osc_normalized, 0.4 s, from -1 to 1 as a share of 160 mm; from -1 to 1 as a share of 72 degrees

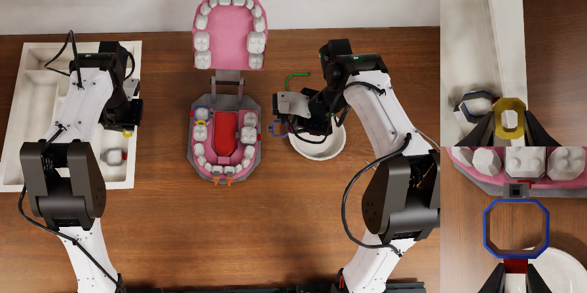R 378 -165 130, -2 35 -94, 100 -5 -4, 16. L 406 240 88, -5 0 -100, -9 -100 0, 23. Camera 32 30 906, 36 -2 -93, -3 -100 1

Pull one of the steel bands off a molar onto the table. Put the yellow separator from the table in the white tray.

[-0.451, -0.479, -0.131, 0.004, 0.007, -0.024, 0.99, 0.170, 0.205, -0.264, -0.001, -0.007, 0.040, 0.73]
